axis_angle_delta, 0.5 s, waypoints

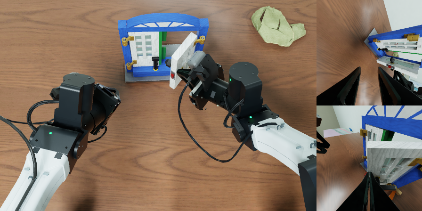R 387 -22 165, 59 74 -33, 79 -62 3, 0. L 321 151 165, 63 -28 -73, 52 -55 66, 36. Camera 34 36 901, 34 0 -94, 0 -100 0

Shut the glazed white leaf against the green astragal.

right position: 2.8 1.6 -1.5; rotation: -0.01 0.11 -0.99 24.3
left position: -1.2 4.2 -0.2; rotation: 0.93 -0.34 -0.13 11.1; gripper: 3.6
